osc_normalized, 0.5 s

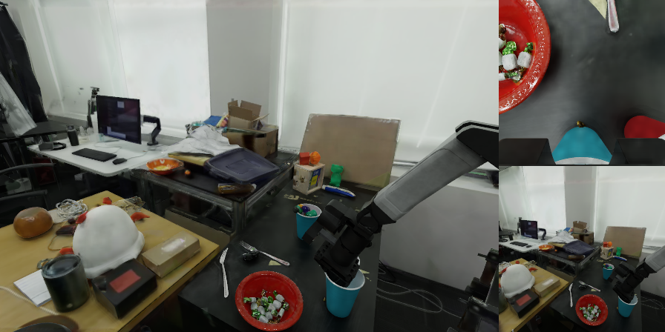R 451 89 64, 34 6 -94, 19 -98 0, 18. Camera 246 589 593, 70 -62 -36, -66 -75 1

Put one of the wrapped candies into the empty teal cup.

[0.046, 0.006, 0.305, 0.012, -0.063, 0.000, 0.53]
